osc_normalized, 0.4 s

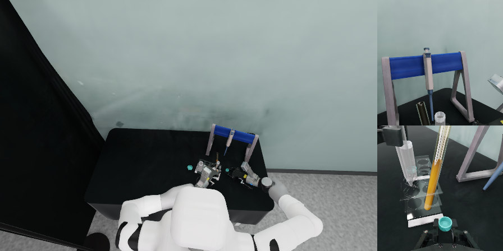R 478 -210 53, 46 81 -36, 87 -49 1, 21. L 451 -120 172, 84 -54 -7, -54 -84 0, 14. Camera -94 24 1215, 63 4 -78, 9 -100 1

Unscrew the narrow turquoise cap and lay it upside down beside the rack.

[0.004, -0.001, -0.116, -0.001, -0.006, 0.000, 1.00, -0.012, -0.013, -0.153, -0.001, -0.012, 0.000, 1.00]
